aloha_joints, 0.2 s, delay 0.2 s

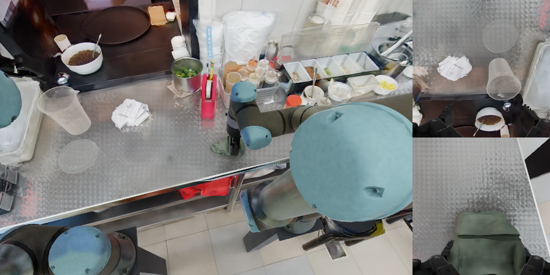R joints 89 -98 148 -140 -90 -73, 296 -184 33, 0 0 -100, -95 30 0, 79. L joints 73 -127 112 -105 -83 -14, 376 367 431, 49 -1 -87, 2 100 -1, 88. Camera -123 32 808, 52 -13 -84, -24 -97 0
[1.268, -2.213, 1.958, -1.825, -1.448, -0.241, 1.00, 1.550, -1.716, 2.579, -2.451, -1.573, -1.280, 0.90]

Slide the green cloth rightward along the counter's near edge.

[1.268, -2.213, 1.958, -1.825, -1.448, -0.241, 1.00, 1.537, -1.703, 2.594, -2.478, -1.572, -1.294, 0.44]
